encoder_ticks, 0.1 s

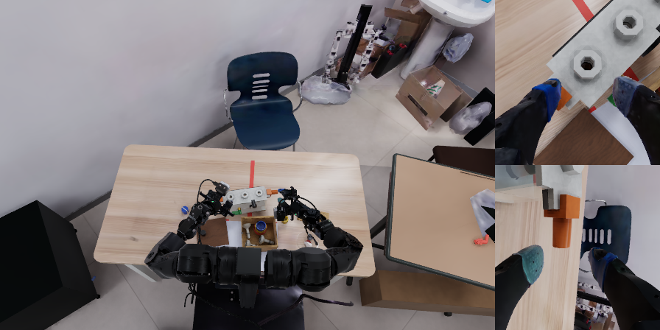R joints 33 46 -69 71 -25 -6 10, 372 -106 135, 68 58 -45, 49 10 87, 39. L joints -13 -41 33 99 -40 -2 40, 334 118 154, 59 -37 -71, -53 -85 0, 45. Camera -176 15 1324, 50 2 -86, 4 -100 1
2421,2572,1265,2852,1767,1984,2166,39,1904,1580,2422,3170,1592,2025,2509,45

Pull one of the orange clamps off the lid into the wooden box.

2431,2531,1263,2802,1760,1983,2170,40,1884,1609,2441,3123,1610,2010,2490,45
